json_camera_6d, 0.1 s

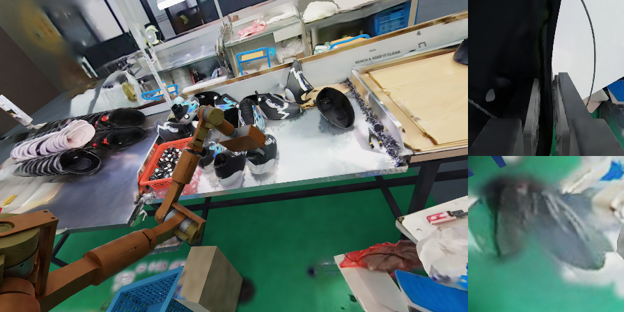R 762 613 445, 44 45 77, 83 11 -54, 84. L 101 -12 861, 69 43 58, 68 -10 -72, 5. Base. Head 36 46. Camera 675, -32 -71 -62
{"right": {"position": [0.762, 0.613, 0.445], "rotation": [0.332, -0.884, 0.329, 0.832, 0.111, -0.543], "gripper": 0.084}, "left": {"position": [0.101, -0.012, 0.861], "rotation": [0.252, -0.896, 0.366, 0.682, -0.103, -0.724], "gripper": 0.005}, "base": [0.000, 0.000, 0.000], "head": [0.620, 0.799]}

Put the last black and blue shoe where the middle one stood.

{"right": {"position": [0.762, 0.613, 0.445], "rotation": [0.332, -0.884, 0.329, 0.833, 0.110, -0.543], "gripper": 0.084}, "left": {"position": [0.104, -0.003, 0.870], "rotation": [0.253, -0.895, 0.367, 0.682, -0.104, -0.724], "gripper": 0.000}, "base": [0.000, 0.000, 0.000], "head": [0.618, 0.799]}
